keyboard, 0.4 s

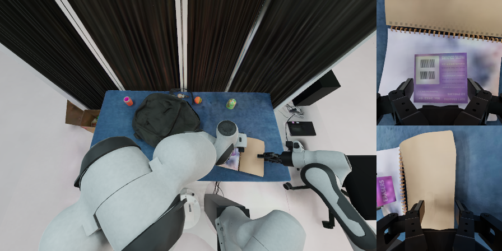R 439 815 121, -60 79 16, 76 62 -20, 45. L 238 808 173, 26 96 -3, -12 0 -99, 78. Camera 848, 1 93 36, 100 -1 0

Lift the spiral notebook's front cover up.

R> a1 r1 L> d1 z7
